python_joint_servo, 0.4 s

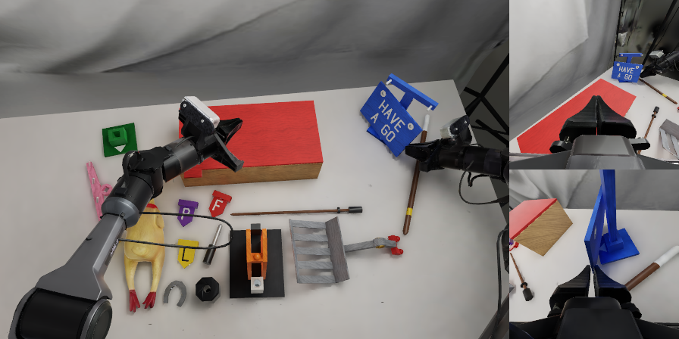R joints -30 139 -98 65 62 -92, 512 -388 60, 53 62 -57, 52 -78 -36, 5. L joints -15 118 -87 -91 32 105, 517 32 221, 61 -72 -35, -77 -64 -1, 0. Camera 94 30 899, 43 -4 -90, -9 -100 0
right.servo_j([-0.524, 2.432, -1.703, 1.138, 1.089, -1.598])
right.gripper.move(0.005)
left.servo_j([-0.268, 2.055, -1.514, -1.594, 0.551, 1.829])
left.gripper.move(0.000)

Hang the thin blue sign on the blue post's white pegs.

right.servo_j([-0.522, 2.442, -1.715, 1.138, 1.097, -1.613])
right.gripper.move(0.000)
